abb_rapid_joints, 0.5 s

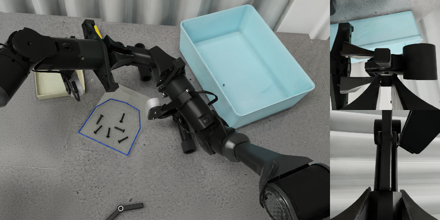R joints 20 108 -55 -16 -60 -81, 456 -51 165, 80 57 18, -18 -6 98, 30. L joints -19 103 -94 -55 47 -99, 433 17 195, 42 -77 -48, 91 38 18, 10. Camera 0 -3 714, 50 -10 -86, -2 -99 11
T_ROB_R: MoveAbsJ [20.5,108.4,-55.4,-16.3,-60.3,-80.7], vmax, fine, tool0;
T_ROB_R: g_MoveTo 29.9;
T_ROB_L: MoveAbsJ [-19.4,103.4,-94.4,-55.2,47.1,-98.9], vmax, fine, tool0;
T_ROB_L: g_MoveTo 9.6;

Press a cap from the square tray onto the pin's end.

T_ROB_R: MoveAbsJ [20.5,108.5,-55.5,-16.2,-60.5,-80.9], vmax, fine, tool0;
T_ROB_R: g_MoveTo 0.0;
T_ROB_L: MoveAbsJ [-19.3,104.2,-92.4,-56.9,45.7,-96.5], vmax, fine, tool0;
T_ROB_L: g_MoveTo 0.0;
